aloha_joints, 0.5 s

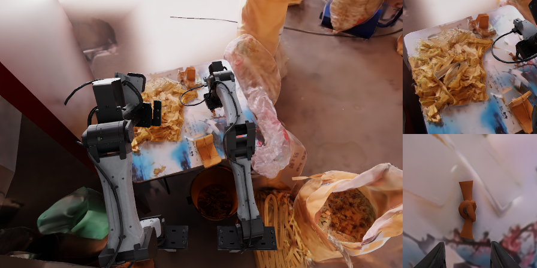R joints 11 150 148 -75 -2 -10, 539 -50 66, 21 8 -97, 35 -94 0, 36. L joints 10 73 104 -71 12 10, 307 178 399, 77 -7 -63, -10 -100 -1, 98. Camera -101 0 974, 48 1 -88, 1 -100 0
[0.178, 1.271, 1.807, -1.235, 0.207, 0.179, 1.00, 0.189, 2.625, 2.581, -1.301, -0.039, -0.168, 0.36]

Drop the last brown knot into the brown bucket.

[0.178, 1.271, 1.807, -1.235, 0.207, 0.179, 1.00, 0.194, 2.696, 2.633, -1.272, -0.038, -0.165, 0.37]
